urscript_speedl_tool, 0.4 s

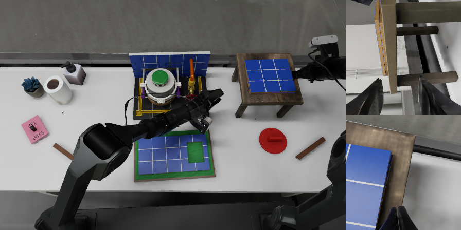R 423 657 458, -12 83 55, 98 1 20, 0. L 153 716 396, 86 6 50, -7 100 0, 33. Camera 849, 0 91 42, 100 0 0

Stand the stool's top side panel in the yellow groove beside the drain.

speedl(in_tool([0.000, 0.000, 0.000, 0.00, 0.00, 0.00]), a=5) # right
rq_move(255) # right
speedl(in_tool([0.001, 0.000, 0.000, -0.01, -0.01, 0.00]), a=5) # left
rq_move(170) # left
